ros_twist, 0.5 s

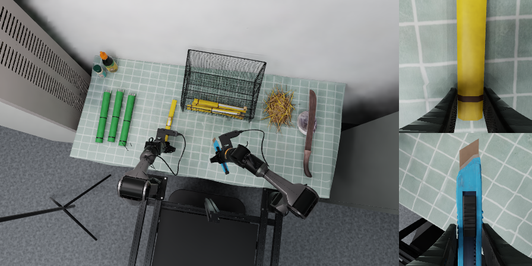R 169 -8 156, 6 25 -97, 44 -88 -20, 24. L 198 275 19, 18 -2 -98, -10 -99 0, 24. Camera 40 73 1308, 19 2 -98, 11 -99 0

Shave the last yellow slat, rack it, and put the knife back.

right_twist: {linear: {x: 0.000, y: 0.000, z: 0.000}, angular: {x: 0.00, y: 0.00, z: 0.00}}
right_gripper: {position: 0.000}
left_twist: {linear: {x: -0.033, y: 0.013, z: 0.169}, angular: {x: -0.06, y: -0.44, z: -0.13}}
left_gripper: {position: 0.000}
